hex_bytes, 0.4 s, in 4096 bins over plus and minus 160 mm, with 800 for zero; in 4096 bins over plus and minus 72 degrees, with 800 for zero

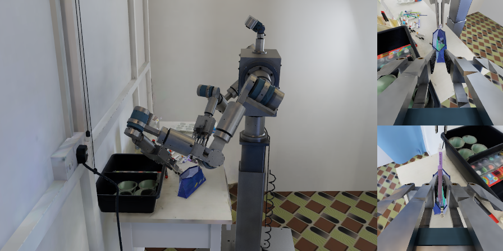R 19 732 1560, -33 72 -61, -88 1 48, 9. L -64 705 1415, 36 68 64, 87 -1 -48, 19. Camera 880, 0 34 94, 100 0 0

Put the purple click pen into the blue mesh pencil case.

82780E8467F97FB80DFFF800800800800800800C95
